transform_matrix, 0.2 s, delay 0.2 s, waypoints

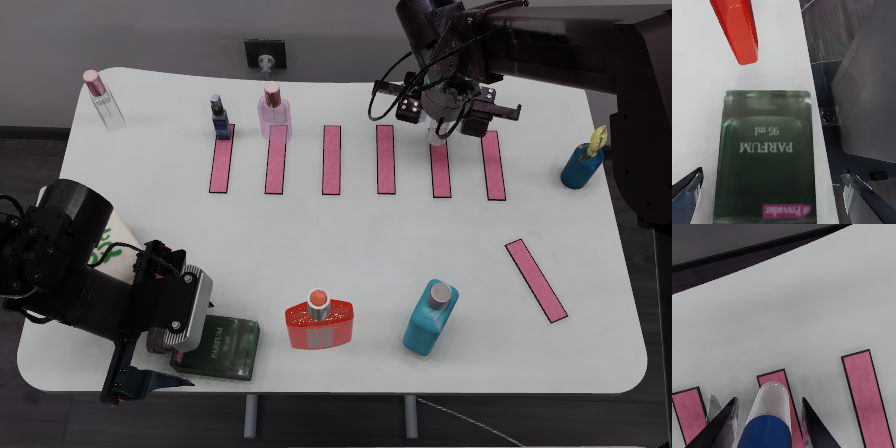R 478 -148 46, 37 -11 -92, -27 -96 0, 39. L 184 146 41, -10 -64 -76, -99 13 2, 86. Camera -5 -5 691, 45 -1 -89, 0 -100 1
right matrix: 0.889 -0.272 0.369 0.478 -0.251 -0.962 -0.106 -0.148 0.384 0.001 -0.923 0.046; gripper: 0.039
left matrix: -0.091 -0.991 -0.101 0.184 -0.760 0.135 -0.636 0.146 0.644 0.019 -0.765 0.041; gripper: 0.086

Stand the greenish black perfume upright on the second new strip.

right matrix: 0.892 -0.277 0.357 0.471 -0.254 -0.961 -0.110 -0.148 0.374 0.007 -0.928 0.062; gripper: 0.040
left matrix: -0.089 -0.993 -0.079 0.186 -0.762 0.119 -0.637 0.133 0.641 0.004 -0.767 0.018; gripper: 0.087
